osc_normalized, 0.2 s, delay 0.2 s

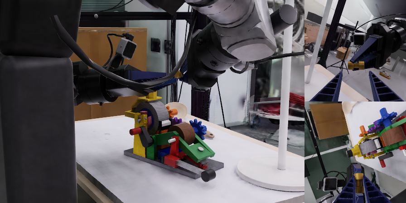R 259 -92 240, 19 88 -42, -19 -39 -90, 16. L 237 -64 233, 55 -80 22, -81 -45 37, 47. Camera -261 -909 385, 47 86 -21, 88 -48 0

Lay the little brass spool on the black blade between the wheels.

[0.000, 0.000, 0.000, 0.000, 0.000, 0.000, 1.00, 0.012, -0.018, 0.005, 0.000, 0.000, 0.000, 0.07]
